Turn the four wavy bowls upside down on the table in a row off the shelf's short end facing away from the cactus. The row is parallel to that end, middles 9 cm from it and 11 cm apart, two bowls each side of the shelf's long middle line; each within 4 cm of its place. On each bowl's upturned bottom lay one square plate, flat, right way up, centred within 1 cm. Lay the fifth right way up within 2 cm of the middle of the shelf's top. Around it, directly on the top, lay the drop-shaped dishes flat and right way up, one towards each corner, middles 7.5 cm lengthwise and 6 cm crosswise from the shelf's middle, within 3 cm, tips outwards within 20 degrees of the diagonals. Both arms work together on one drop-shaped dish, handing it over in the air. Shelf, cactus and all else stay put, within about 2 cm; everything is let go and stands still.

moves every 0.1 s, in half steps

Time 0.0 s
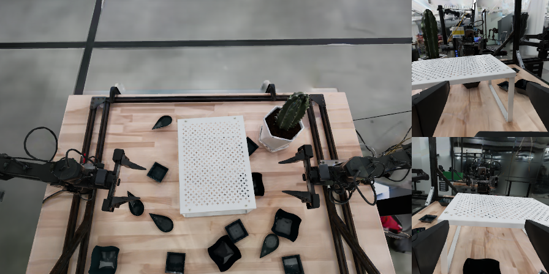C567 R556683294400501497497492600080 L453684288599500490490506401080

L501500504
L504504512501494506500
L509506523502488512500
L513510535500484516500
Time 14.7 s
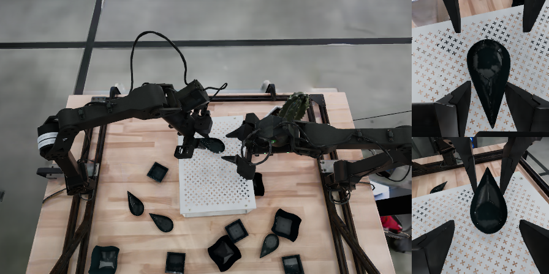C567 R514676315420558514522507597068 L499679319552583482477493403033

R487506506
R488506504
R490506503500502502500
R491504505
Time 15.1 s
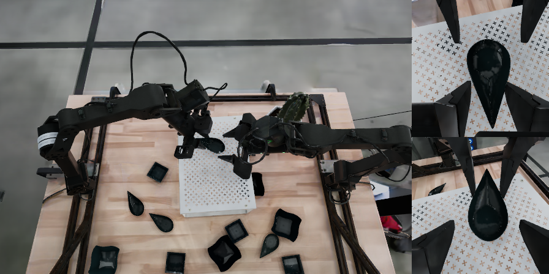C567 R512677315419557515522507597068 L499679319552583482477493403033

R491504505
R492506503
R492506503
R492504503502500502500
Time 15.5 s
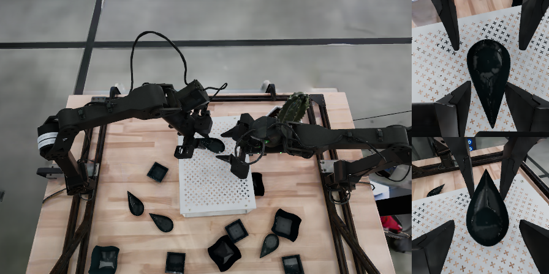C567 R510678316419556515523507597068 L499679319552583482477493403033

R490502503
R492504503
R492504503
R490504501
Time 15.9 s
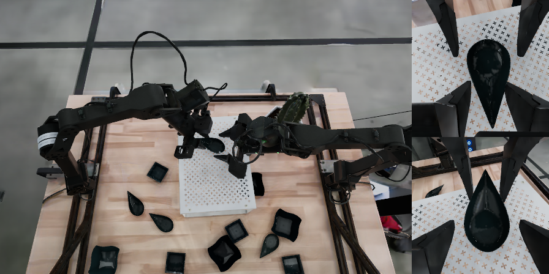C567 R509679317419556515523506597068 L499679319552583482477493403033

R490504501
R492504503
R496502503500502500460
R498500500500502502460
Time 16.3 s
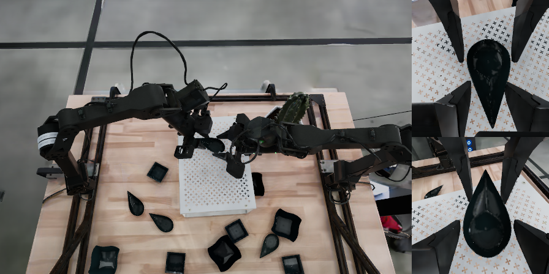C567 R507680317419556516523506597052 L499679319552583482477493403033

R500500500500500500460
R500498500500500500460
R498498500500500500460
R498500500500500500460
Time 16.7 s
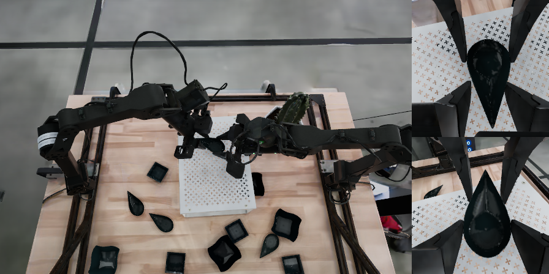C567 R507680317419556516523506597049 L499679319552583482477493403033

R500500500
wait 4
L500500498500500500519
L500500500500500500519
L500500500500500500516
hold
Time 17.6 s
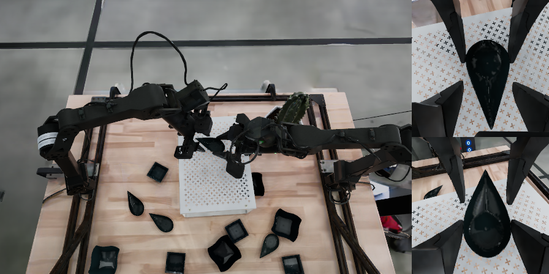C567 R507680317419556516523506597049 L499679319552583482477493403050

hold
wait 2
L486480504
L473460508
L455444510506504485500
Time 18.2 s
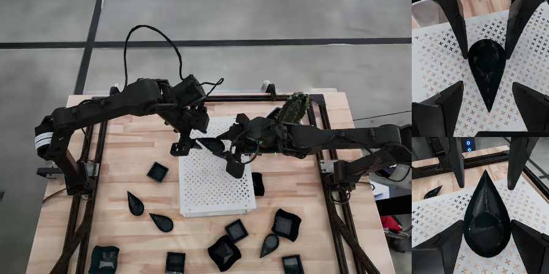C567 R507680317419556516523506597049 L496674320553583482477494403050

L443440510510510470500
L427440512511512464500
L419436511511512462500
L448462505507508477500
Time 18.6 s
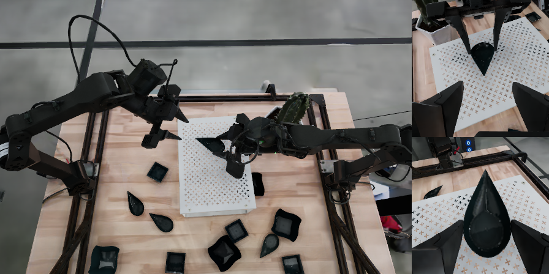C567 R507680317419556516523506597049 L482661322570569483469507405050

L484488500503504494500
hold
hold
hold
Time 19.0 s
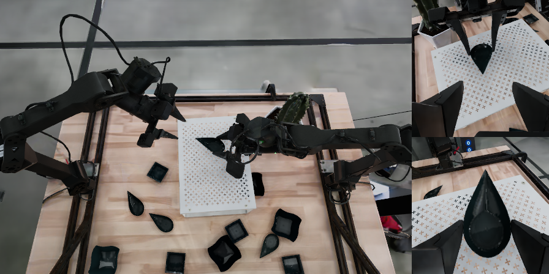C567 R507680317419556516523506597049 L481661322571568482469508405050

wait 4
R494500503500504498490
R481502511495518495490
R465508521490534489490
R457510526490548485490
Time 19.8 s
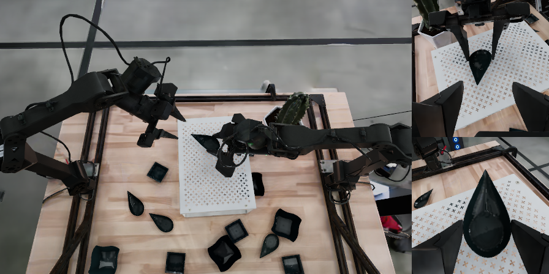C567 R502681319425561526538508592049 L481661322571568482469508405050

R455510528494554485490
R457510526498554488490
R464508519503550492490
R473506512503540495490
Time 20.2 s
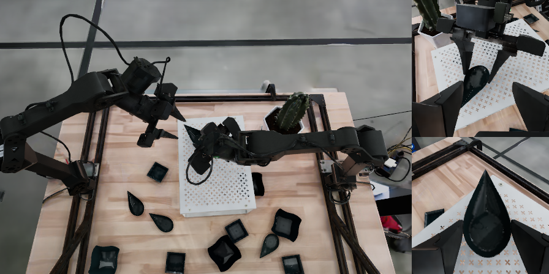C567 R494683323444566550568503573049 L481661322571568482469508405050

R485502506504524499490
R494502503502510500490
hold
hold
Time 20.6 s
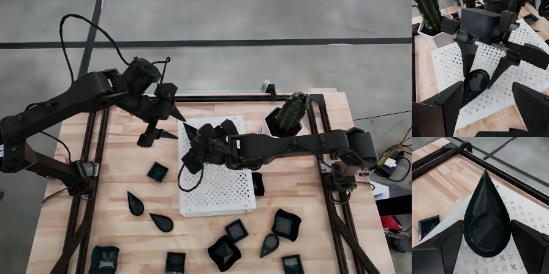C567 R493683324448565555573501568049 L481661322571568482469508405050

hold
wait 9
R498514500
R498524500
R498526502
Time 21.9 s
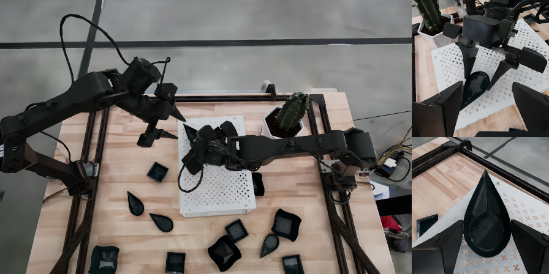C567 R492686324448565555574501568049 L481661322571568482469508405050

R500524502
R500524502
R500522500
R500514500
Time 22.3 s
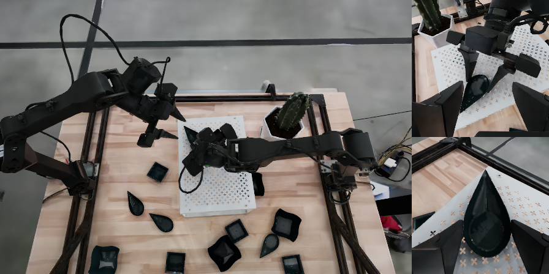C567 R492690324448565555574501568049 L481661322571568482469508405050

R500510500
R500508500
R500504500500500500514
R500504500500500500513
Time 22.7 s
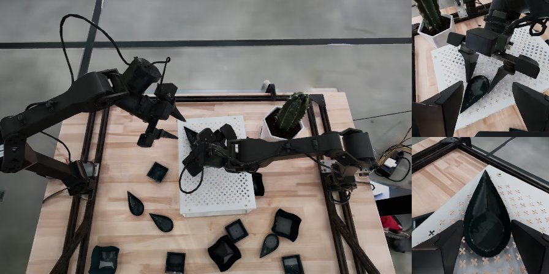C567 R492691324448565555574502568054 L481661322571568482469508405050

R500504500500500500511
hold
hold
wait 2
R507480493
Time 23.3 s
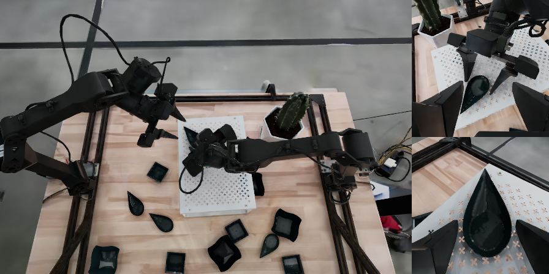C567 R493691324448565555574501568060 L481661322571568482469508405050

R514462486
R520442469501486496507
R525432458503472494507
R526430438505462493500
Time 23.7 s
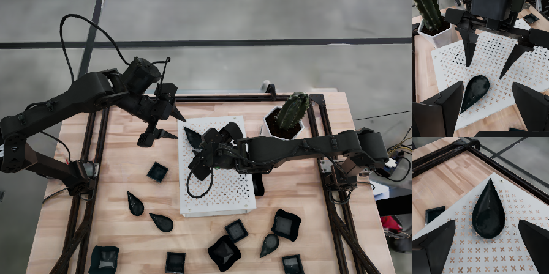C567 R496681319445566551568500574066 L481661322571568482469508405050

R526432428505462493500
R526432422503466494500
R525434418503466494500
R527438416503468494500
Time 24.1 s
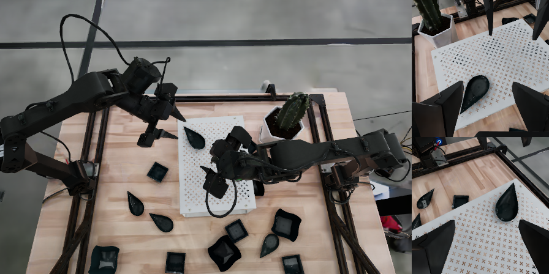C567 R502666302435567536545495589067 L481661322571568482469508405050

R527438416505468493500
R526440414503470494500
R526440414503470495500
R526442412503470495500
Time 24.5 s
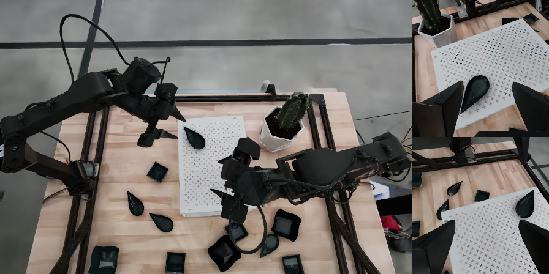C567 R507653285432569523524492597067 L481661322571568482469508405050

R526444414503470494500
R515466447501482496500
R506490483
R498504502
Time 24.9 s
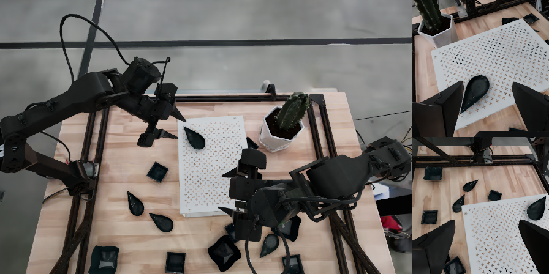C567 R509647276431571516513490599067 L481661322571568482469508405050

hold
hold
hold
R498538474504488487500
R512640410514460456500
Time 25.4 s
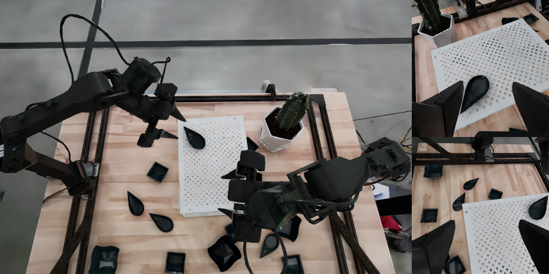C567 R510653272435574514508488599067 L481661322571568482469508405050

R551760346527428418500
R548692391520446439500
R597706400521440431500
R658742402522428412500
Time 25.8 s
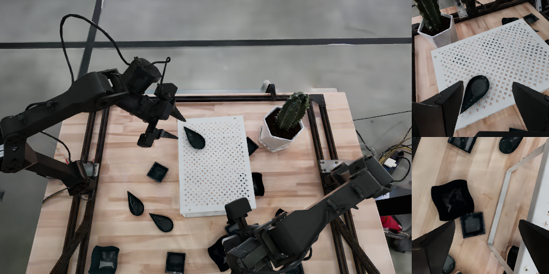C567 R525696249475597507457483589067 L481661322571568482469508405050

R630682430517446433500
R620632463512458444500
R593586483509470460500
R569562490508480471500
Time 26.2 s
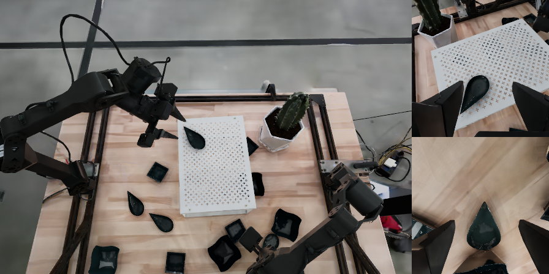C567 R550723241512598513429499570067 L481661322571568482469508405050

R516514498501496494500
R496498503
hold
hold
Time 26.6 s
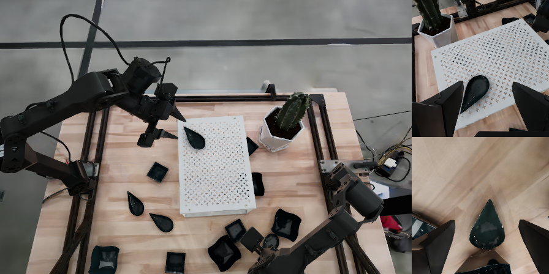C567 R550724241512598514429499570067 L481661322571568482469508405050

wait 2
R507506509
R514510516
R517514520
R514512516
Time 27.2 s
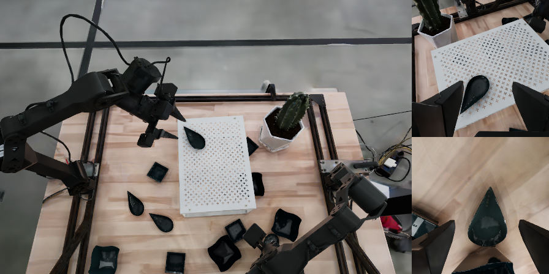C567 R553725244513598514429499571067 L481661322571568482469508405050

R514512516
R517512518
R514512516
R514512514
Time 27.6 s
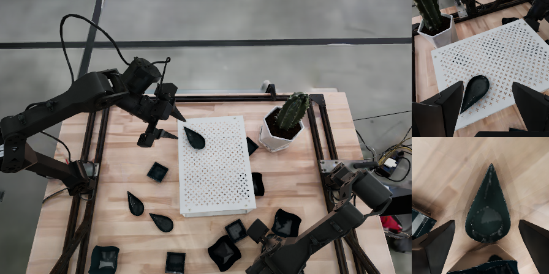C567 R556728248513598514429499571067 L481661322571568482469508405050

R512512514
R507508509500500500460
R502502502500500500460
R498498498500500500460
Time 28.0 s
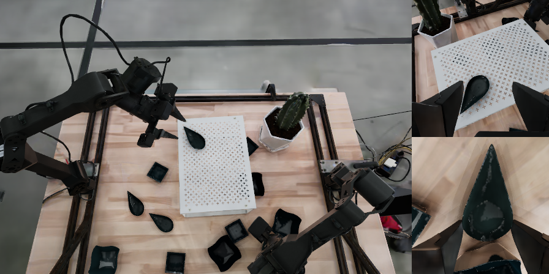C567 R558729249512598513429499571049 L481661322571568482469508405050

R500500498500500500460
R500500500500500500460
R500500500498500500460
R486488490
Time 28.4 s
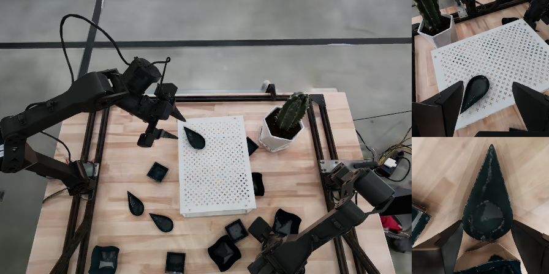C567 R557729249512598513429499571049 L481661322571568482469508405050

R476478475
R470472476499484504490
R477474483499468506490
R477472493499460508490
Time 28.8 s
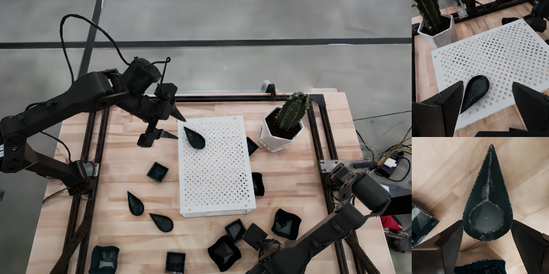C567 R552724245508599513420498560049 L481661322571568482469508405050

R475470497499460510490
R476466503499460510490
R475466508499460508490
R475462511499462508490
